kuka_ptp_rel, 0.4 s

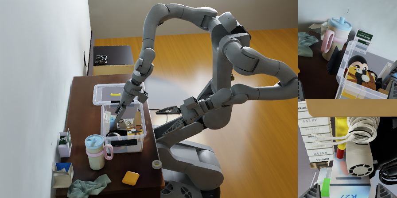R joints 22 -4 -124 -92 -10 -8 58, 571 68 109, 45 -3 -89, 6 100 0, 74. L joints 156 0 -13 -167 -34 27 8, 355 258 188, 92 0 -40, 14 -94 32, 119. Camera 553 1570 1242, -9 -82 -56, -99 10 0

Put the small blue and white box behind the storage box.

R: PTP_REL {A1 -2.58, A2 1.38, A3 -1.16, A4 3.90, A5 -1.11, A6 1.00, A7 -1.50}
R: GRIP(75.6)
